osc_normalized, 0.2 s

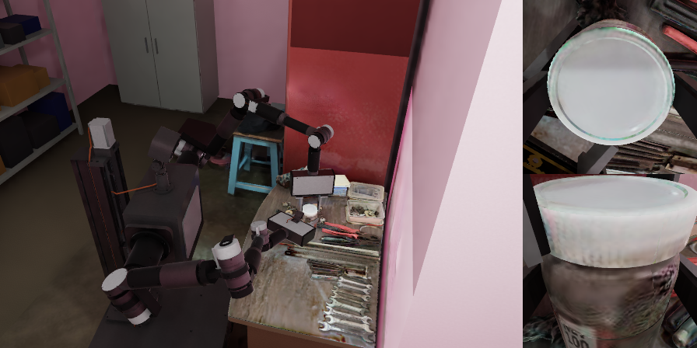R 577 87 98, 51 83 -22, 85 -53 -1, 59. L 579 91 135, 0 0 -100, 98 18 0, 56. Base. Camera 532 -1169 1146, -9 82 -56, 99 11 0

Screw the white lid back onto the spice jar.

[0.000, 0.000, 0.000, 0.000, 0.000, 0.000, 0.57, -0.003, -0.003, 0.004, 0.002, -0.003, -0.538, 0.62, 0.000, 0.000, 0.000]
